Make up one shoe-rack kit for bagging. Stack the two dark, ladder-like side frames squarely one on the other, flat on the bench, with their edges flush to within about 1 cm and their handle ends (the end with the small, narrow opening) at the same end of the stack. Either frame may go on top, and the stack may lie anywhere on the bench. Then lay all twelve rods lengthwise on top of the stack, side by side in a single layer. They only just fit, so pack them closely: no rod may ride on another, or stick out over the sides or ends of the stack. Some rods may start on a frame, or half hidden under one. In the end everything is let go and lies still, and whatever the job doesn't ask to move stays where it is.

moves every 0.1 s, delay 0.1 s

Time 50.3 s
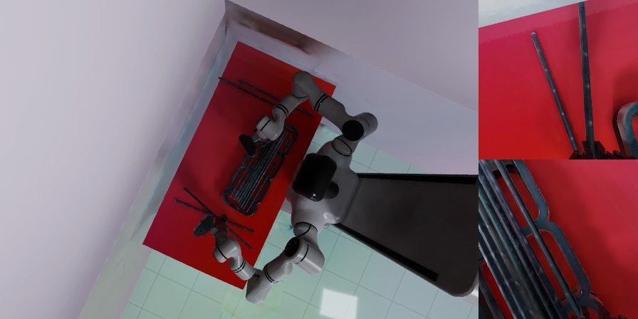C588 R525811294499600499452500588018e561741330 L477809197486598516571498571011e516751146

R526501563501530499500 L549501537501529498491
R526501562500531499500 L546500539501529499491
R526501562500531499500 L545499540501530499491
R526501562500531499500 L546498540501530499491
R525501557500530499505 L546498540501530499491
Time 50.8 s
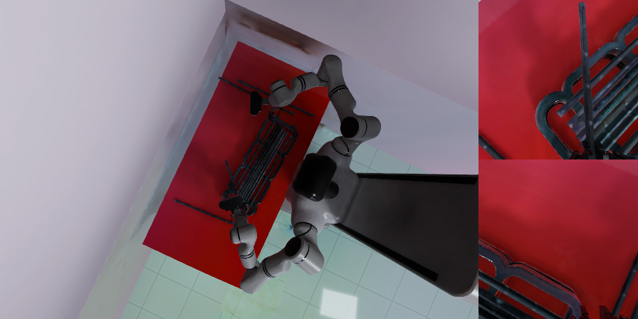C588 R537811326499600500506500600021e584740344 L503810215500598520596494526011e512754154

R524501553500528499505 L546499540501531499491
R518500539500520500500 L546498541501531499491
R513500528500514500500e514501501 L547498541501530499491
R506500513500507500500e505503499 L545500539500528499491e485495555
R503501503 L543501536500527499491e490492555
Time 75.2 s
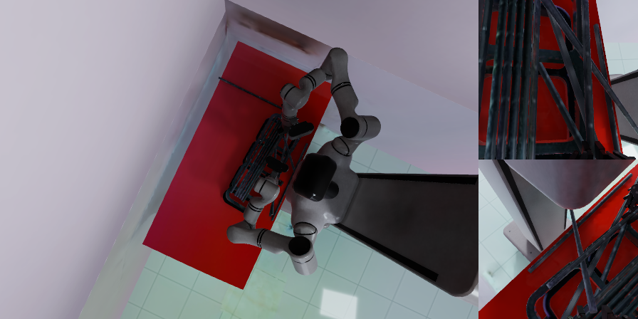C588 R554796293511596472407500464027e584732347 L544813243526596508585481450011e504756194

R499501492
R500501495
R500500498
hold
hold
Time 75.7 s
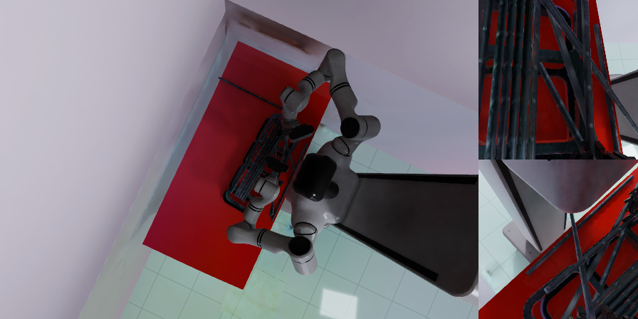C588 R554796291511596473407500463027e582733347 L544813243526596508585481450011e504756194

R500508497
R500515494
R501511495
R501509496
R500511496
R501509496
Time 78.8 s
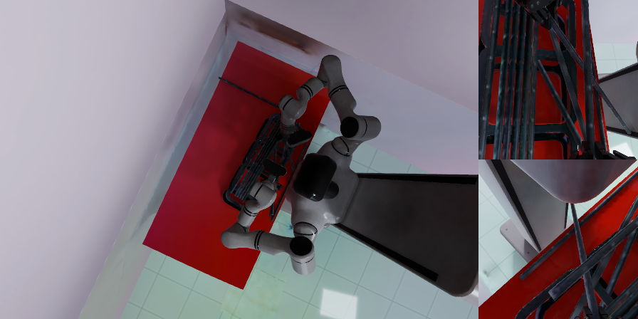C588 R554807288511596473407500462011e583741344 L541801239528596507585479451011e497747192

L496498491e494492488
L496499491e494491487
L493499489
L493500487499499499491
L493500486
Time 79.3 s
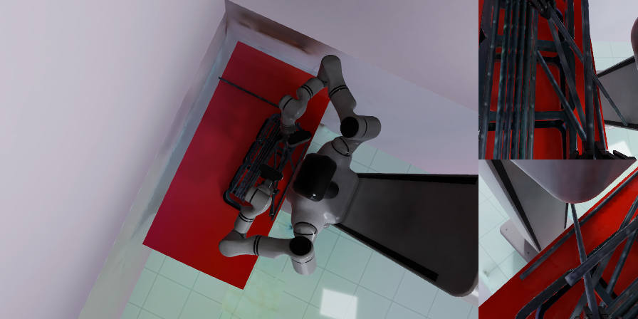C588 R554807288511596473407500462011e583741344 L538800234529595506584477451011e495744186

L493500486499500498491
L494500488
L493500488
L493500487499499499491e497492484
L492500486e497491483
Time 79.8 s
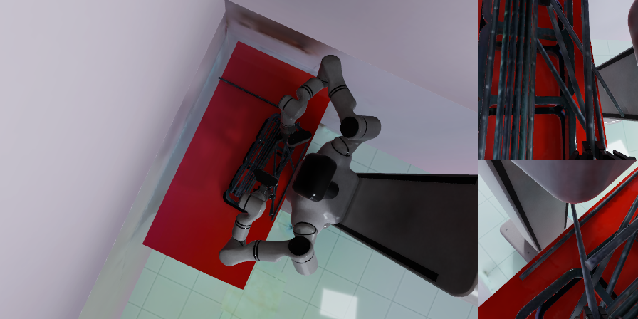C588 R554807288511596473407500462011e583741344 L534799228531595505583475451011e495744179

L492500487498499499491
L492500487
L493499488
L491500491
L488501495
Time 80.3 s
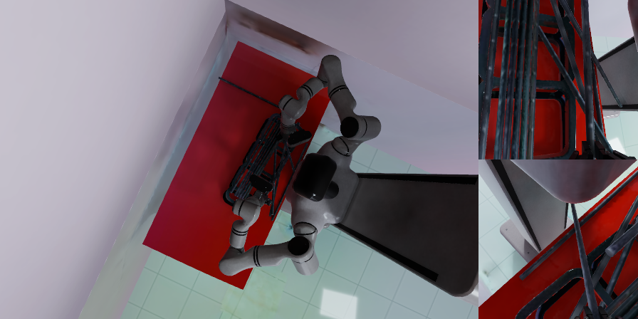C588 R554807288511596473407500462011e583741344 L529799222532595503583474451011e494741172

L486501497
L486501497
L486501496500498501491e499492491
L486501496e499491490
L491501497
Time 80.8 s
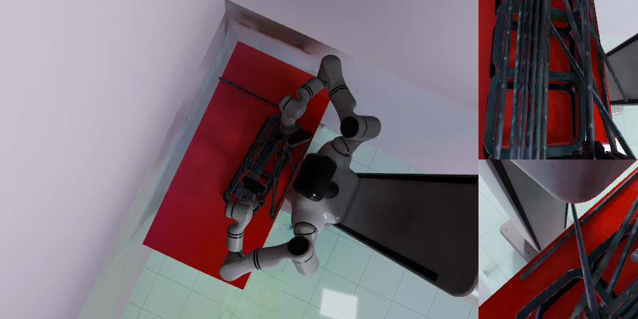C588 R554807288511596473407500462011e583741344 L522799221531595504584475452011e494739169

L492501500
L490501504500499501491
L487501506
L486501507501499502491
L487501507
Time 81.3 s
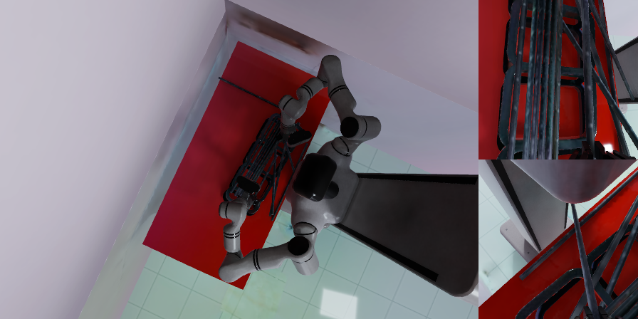C588 R554807288511596473407500462011e583741344 L517800222530595504585476454011e493737169

L487500507501500502491
L486500508501500503491
L491500506
L491500506501500501491
L489500507501500501491
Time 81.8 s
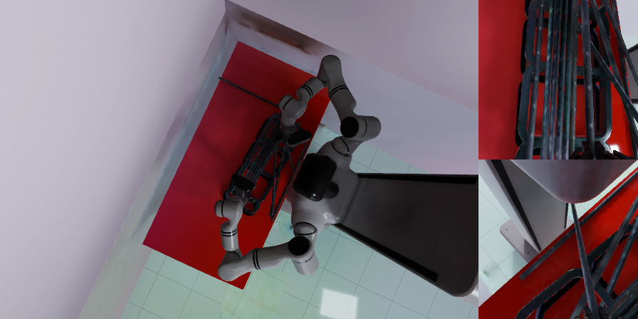C588 R554807288511596473407500462011e583741344 L511800225527596506586479454011e493736170

L487500508501499502491
L487500508501500502491
L487501508501500502491
L487501508501500502491
L487500508501500502491
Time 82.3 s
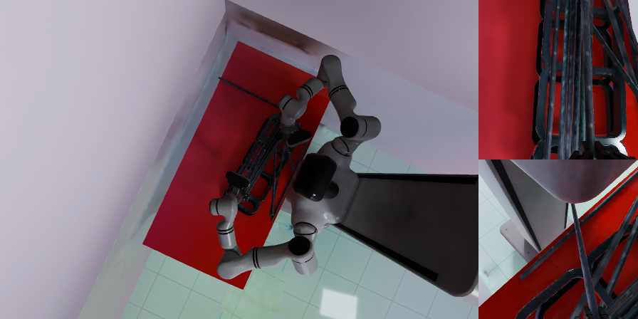C588 R554807288511596473407500462011e583741344 L504801228524597507587482455011e492735172

L491500506
L492500506501500502491
L489500507
L487500508501500502491
L487501509501499502491
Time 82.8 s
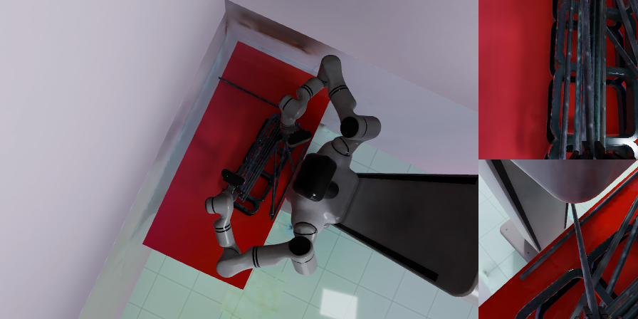C588 R554807288511596473407500462011e583741344 L498801231521597509588485456011e491734174

L487501508501499502491
L487500508
L487500508500500502491
L491500507
L492500507501500502491
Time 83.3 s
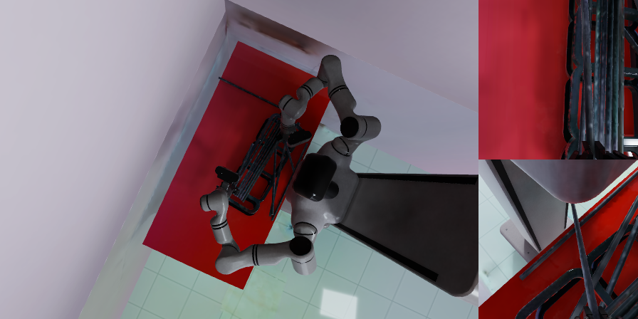C588 R554807288511596473407500462011e583741344 L492802234518598510590487457011e491733177

L489500507
L487500508501500502491
L487500508
L488501508501500502491
L487500508501500503491
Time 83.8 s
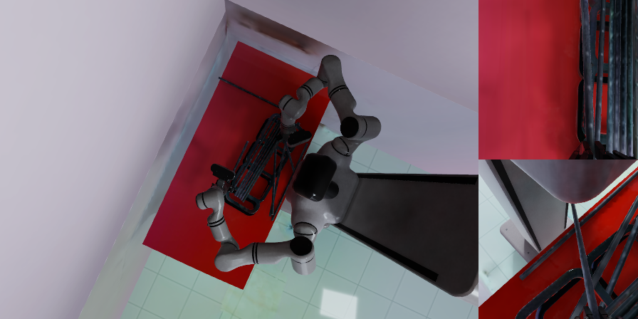C588 R554807288511596473407500462011e583741344 L486802237516598511590490458011e490732180

L487500508
L491500507
L492501507501499502491
L489501508
L487502507501500502491
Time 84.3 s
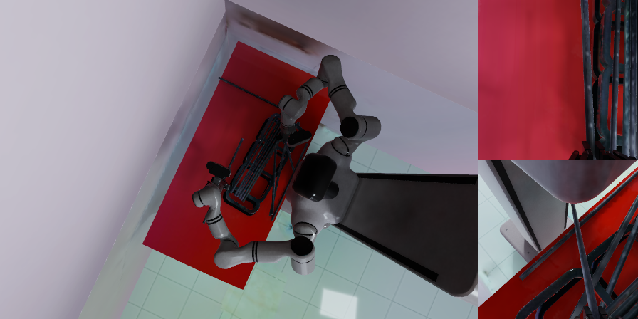C588 R554807288511596473407500462011e583741344 L480803240513598513591494459011e490731182

L488502508
L488502508500500502491e501502511
L487501509501499503491
L489502509
L493501506
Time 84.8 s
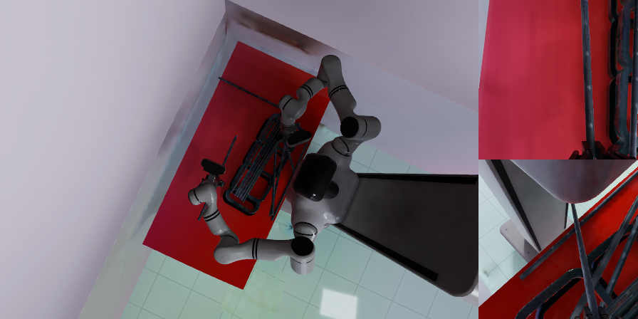C588 R554807288511596473407500462011e583741344 L473804243509599514591497460011e490732186

L495504506
L493508505500500501491
L492510505
L493511506501500502491
L493511507
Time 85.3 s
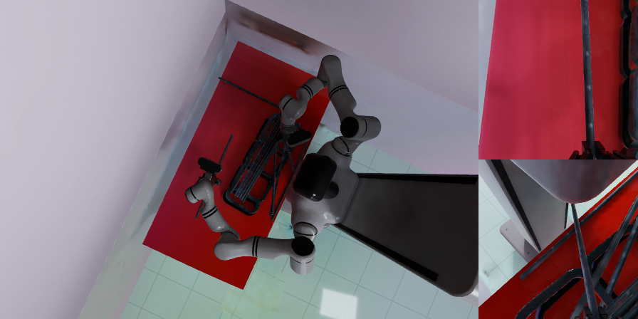C588 R554807288511596473407500462011e583741344 L469808245508599514592499460011e490732189

L493512505
L495507502
L499507504
L500511503
L500514502
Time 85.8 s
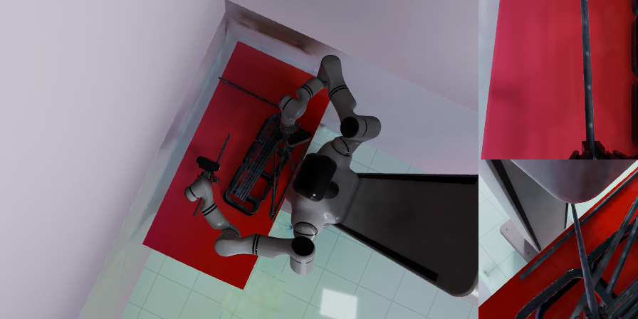C588 R554807288511596473407500462011e583741344 L467813247507599515592500460011e491734191

L500515500
L500516499500500501490
L500516498
L501516498
L501516498
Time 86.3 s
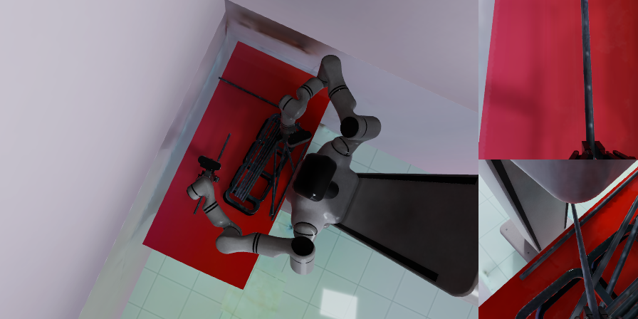C588 R554807288511596473407500462011e583741344 L466820248505599515592501460011e492737192

L502516498
L501517498
L501516498
L502514498
L502513499
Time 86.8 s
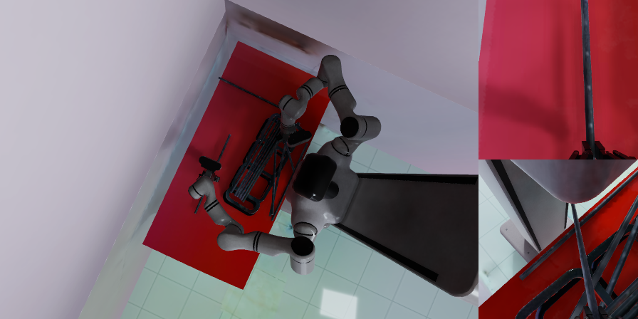C588 R554807288511596473407500462011e583741344 L466827248505599515592501460011e494740194

L501512498
L501511498
L501507498500500499514
L501504498500500499511
L501502499500499500508
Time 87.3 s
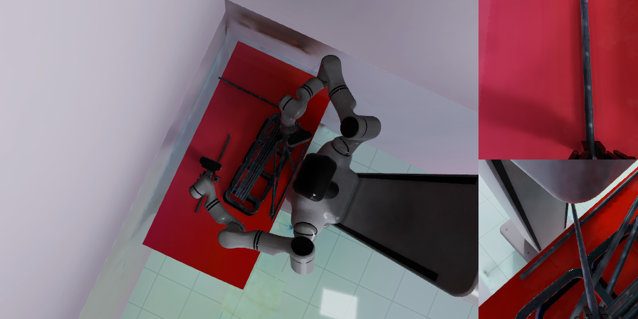C588 R554807288511596473407500462011e583741344 L466831247506599515591501460016e495742195

hold
L501502498
L500502498
L500491499
L501480500
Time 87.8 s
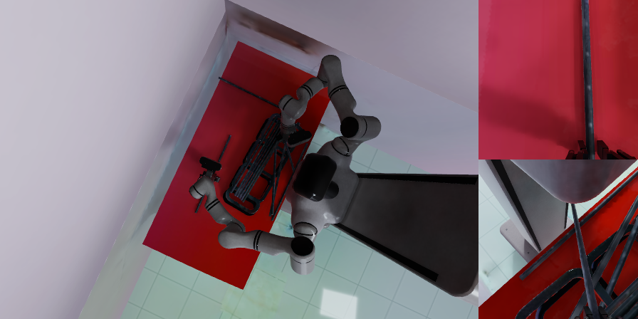C588 R554807288511596473407500462011e583741344 L466831247506599515592501460021e494741194

L500470500
L499464500
L498461501
L498459503
L498465502
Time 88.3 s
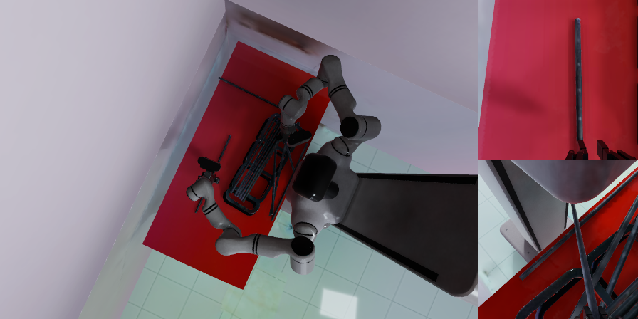C588 R554807288511596473407500462011e583741344 L467815246506599515592500461021e492736191

L498471503e497490503
L499483502e499496504
L500494503
L500498502
L500498503
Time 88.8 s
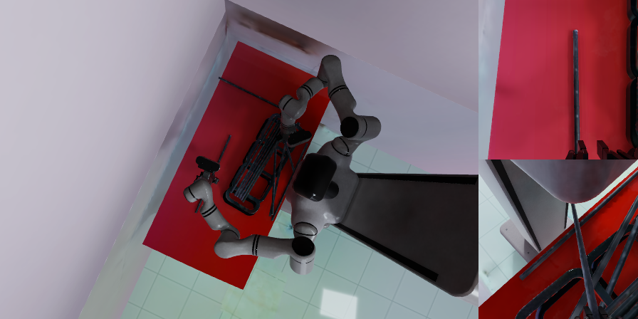C588 R554807288511596473407500462011e583741344 L467807246506599515592500461021e490732191

L500498503
L500498503
L500498502
L500498501
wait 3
R499499503499500499490 L499499494
R498497506 L499498488500499500500
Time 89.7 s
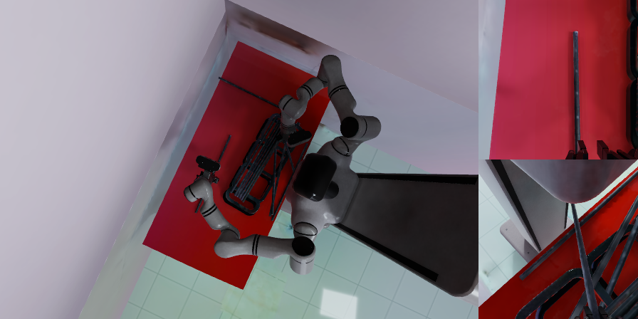C588 R554807288511596473408500462011e583740344 L467806247505599515592501460021e490732190

R497496507 L500499483
R498496507499501499490 L500501481499497499500
R498496506 L500500482499497499500
R499497506499500500490 L501500482
R499498505 L501500482499498499500
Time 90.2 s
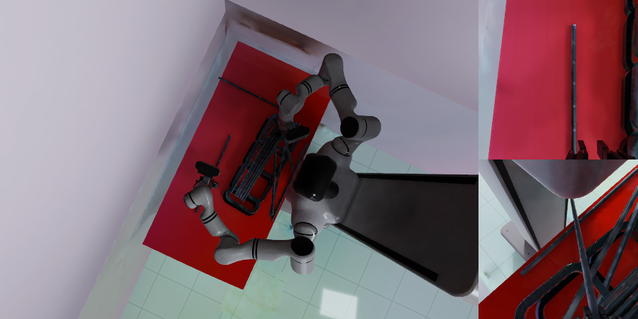C588 R553806290512595471407500462011e584739345 L466804241504599515592502462021e490732185

R499498505499501499490 L500501481499497499500
R499498505 L500501482
R499498505 L501501481499497499500
R499498504 L501500483
R498497505498500499490 L500500483
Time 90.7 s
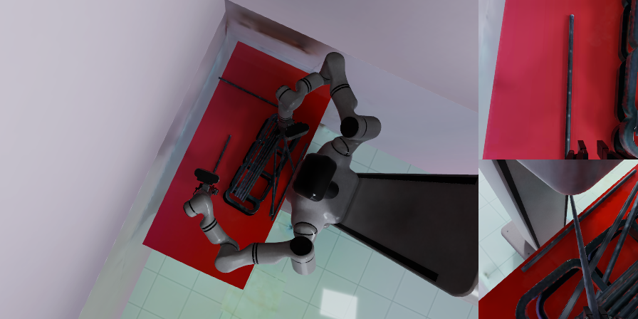C588 R552805293512595470407500462011e585738346 L466802233504599514593501465021e490732178

R497496507 L500500483500498499500
R497496508498501499490 L501501482499497500500
R498496508 L501501481
R498497508498501499490 L501500481499498499500
R498497507 L501500481
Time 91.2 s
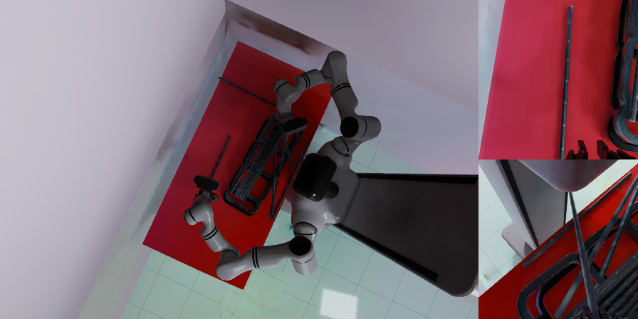C588 R550803296513593466407499462011e585737346 L466801226503599514594502467021e491732172

R498497507499501499490 L501501484500498499500
R497496508497501498490 L501501483
R496496510496501498490 L501500482499498499500
R495496510497502499490 L501500481499497499500
R495495510497502499490 L501500482
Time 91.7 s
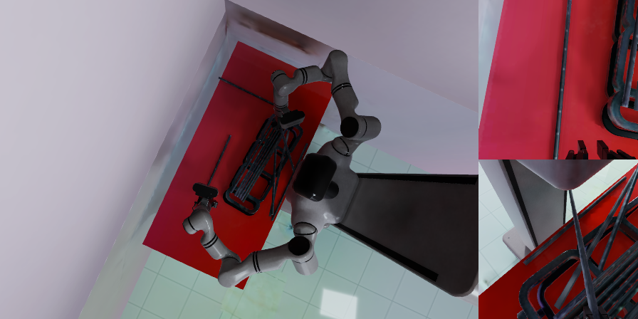C588 R549801300515591462407500464011e586736347 L465800219503599514595501469021e492731167

R496495510497501498490 L501500482499498499500
R496496510497501498490 L501500482499498500500
R495496508497501499490 L501500484
R495496509497501499490 L502501483499497499500
R495495509496501499490 L502500482499497499500
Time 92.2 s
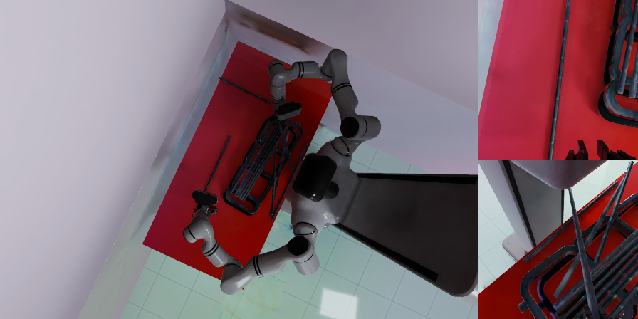C588 R546800305516589456406500465011e584734347 L465798212502599513596502472021e494730161

R495495510496501499490 L501500481
R495495510496501498490 L501500482500498499500e506504489
R495495509497501498490 L502500482e506504490
R495495508497501499490 L502501481499498499500
R496496507496501499490 L501501483
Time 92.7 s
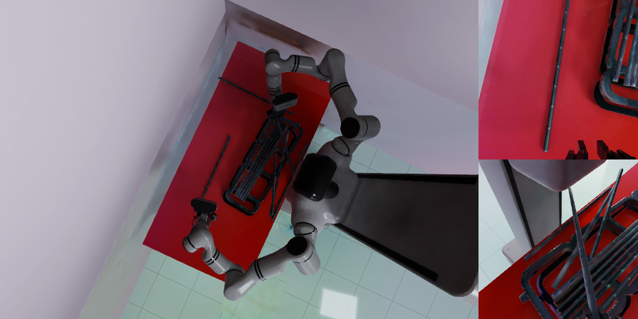C588 R544798310517585450406500467011e581733346 L465797205502599513597501474021e496731156

R497497507497501499490 L502500484499498499500
R497497506497501499490 L502500483499497499500
R496496507497500499490e491490500 L502500482
R496496507497500499490e490489499 L502500481499498499505
R494495508497501499490 L502500481
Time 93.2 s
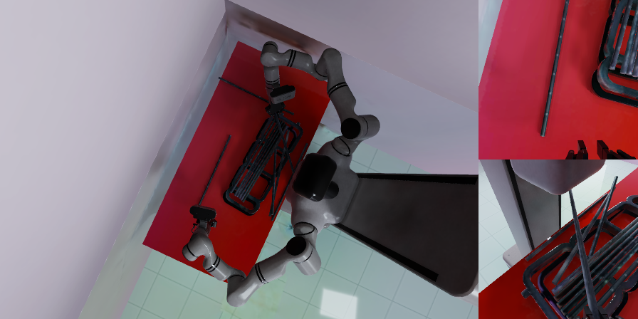C588 R542796314518582445405500468011e577730346 L465796198502599512597501477021e498729152

R496496508497501499490 L502500482500498500500
R496497506498501499490 L502500483500497500500
R498498503 L502500483
L501500483499498499500
L502500483
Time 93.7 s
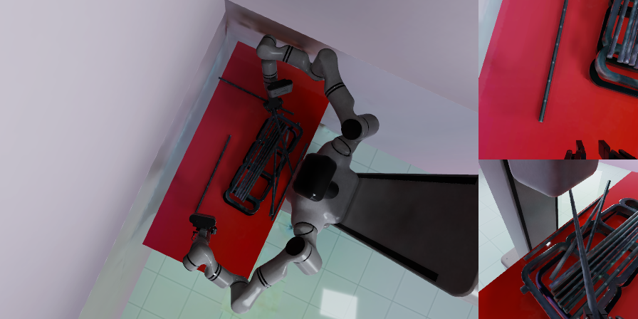C588 R540795317518580442405500469011e573728345 L465794191501599512598502479025e501728147

L502500485
L502501485499498499500
Re500493502 L502501486
Re501492502 L502500487500498499500
R498499501 L502500489
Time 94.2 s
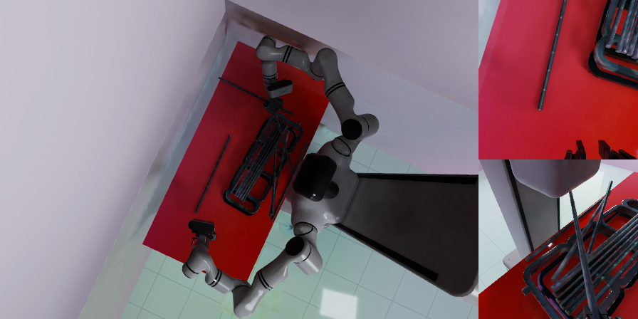C588 R541795317519579442405500469011e573727345 L464793185501599511598501481025e503727145

L503501489
L503502491
L502502491499498499500
L502501492
L502501491
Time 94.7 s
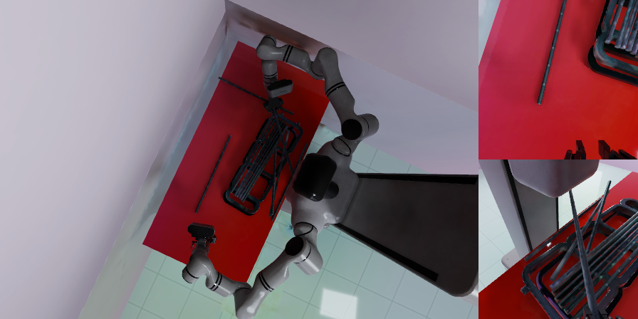C588 R540795317519579442405500469011e573726345 L464793182501599511598501482025e504726143

L503502491
L503502492
L502501492
L502501492500498499500
Re499494501 L503501492
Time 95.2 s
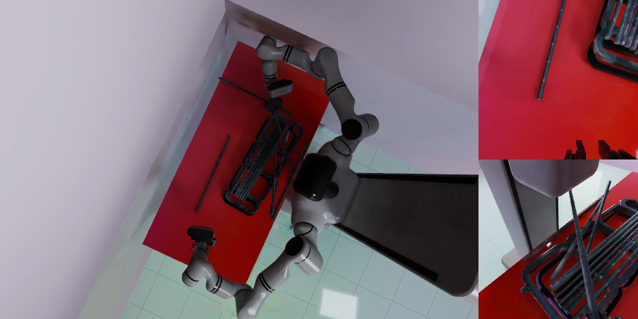C588 R540795317519579442405500469011e573726345 L464792179500599511599501483025e505726142

Re499493501 L503501492
R498498500 L502502492
L502502492
L502501492
L503501494
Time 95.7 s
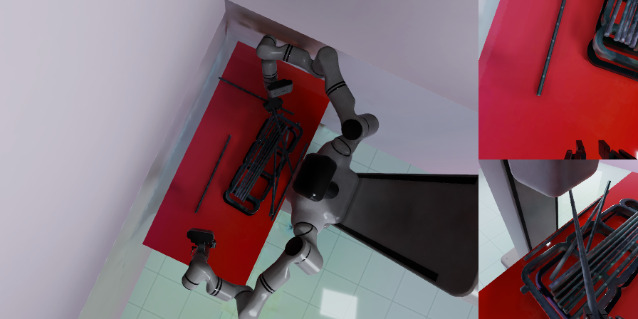C588 R540795317519580442405500469011e573725345 L464792177501599511599501484025e505725141

L503502495
L503502496
L502502497
L502502497
L503502497
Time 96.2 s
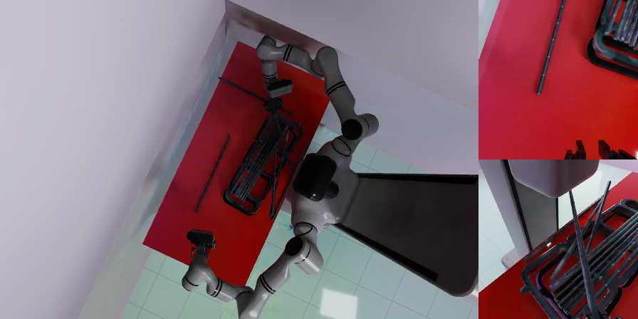C588 R540795317519579442405500469011e573724345 L464792176501599511599501484025e506725140

L502502497
hold
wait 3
R491498503499505500490
R482496505498509500490
R477495502497512499490
